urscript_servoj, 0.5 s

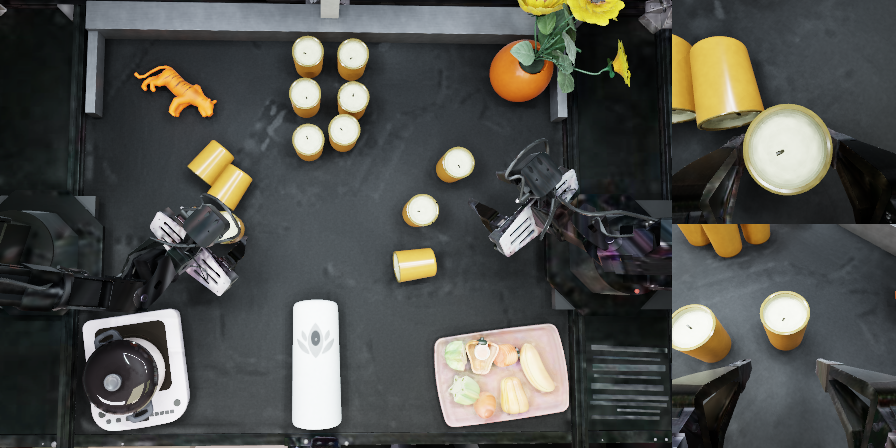R joints -1 -34 74 120 -33 -84, 103 -256 77, 48 48 -74, 69 -72 -2, 54. L joints -16 1 58 -101 -37 51, 40 163 36, 48 -46 -75, -69 -72 0, 54. Camera -9 6 856, 7 -3 -100, 0 -100 3
servoj([-0.0143, -0.5974, 1.2901, 2.0971, -0.5736, -1.4695]) # right
rq_move(5) # right
servoj([-0.2780, 0.0149, 1.0127, -1.7638, -0.6467, 0.8939]) # left
rq_move(5) # left

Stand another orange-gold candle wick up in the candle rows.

servoj([0.0129, -0.4868, 1.3300, 1.9229, -0.5376, -1.2634]) # right
rq_move(0) # right
rq_move(0) # left
